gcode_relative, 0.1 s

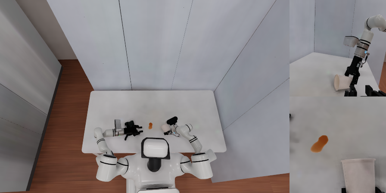R 311 -158 31, 22 24 -95, 49 -87 -10, 56. L 295 75 162, 16 -96 -24, -98 -19 11, 28. Camera -88 43 1398, 48 0 -88, -2 -100 -1

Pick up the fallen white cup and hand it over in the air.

T1 G91 G1 X0.0 Y0.0 Z0.0 A0.0 B0.0 C0.0 S45.6
T2 G91 G1 X0.0 Y0.0 Z0.0 A0.0 B0.0 C0.0 S28.1
